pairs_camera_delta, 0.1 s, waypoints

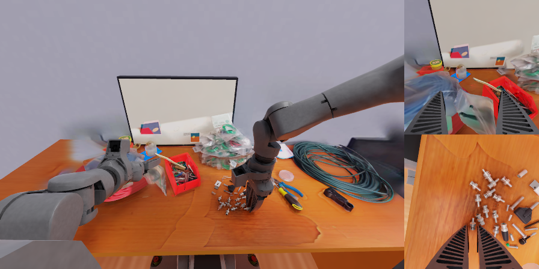R 189 280 631, -1 86 51, -22 -50 84, 19. L -229 100 627, 0 -3 100, 100 0 0, 119. Base. Camera 575, 1 -86 -50

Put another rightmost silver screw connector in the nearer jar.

R: position x=-2 y=+1 z=-1 rotation rx=+0.1 ry=-0.4 rz=-0.2 grip=+1 | L: position x=+0 y=-1 z=+1 rotation rx=-0.3 ry=+0.0 rz=+0.0 | base forward=-1 left=+0 turn_left=+0.0
